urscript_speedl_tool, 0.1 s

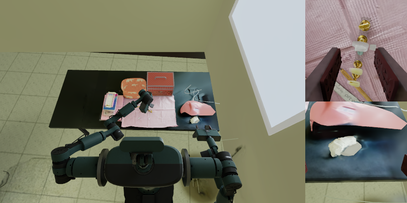R 374 1185 427, 0 61 79, 100 3 -2, 86. L -37 1236 615, 13 99 10, -36 14 -92, 30. Camera 1308, 0 88 48, 100 0 0

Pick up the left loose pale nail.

speedl(in_tool([0.000, 0.000, 0.000, 0.00, 0.00, 0.00]), a=5) # right
rq_move(0) # right
speedl(in_tool([-0.008, 0.022, 0.007, -0.05, -0.02, -0.33]), a=5) # left
rq_move(166) # left
